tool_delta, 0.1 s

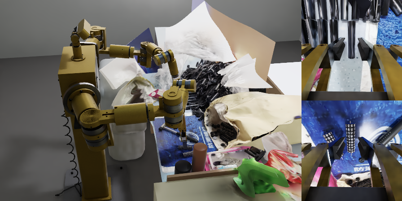R 187 1176 1302, 18 98 0, 4 0 100, 31. L 201 1176 1669, 24 97 3, 14 0 -99, 31. Camera 1211, 0 56 83, 100 0 0

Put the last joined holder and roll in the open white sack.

R503500512500500500498 L496499513500500500498
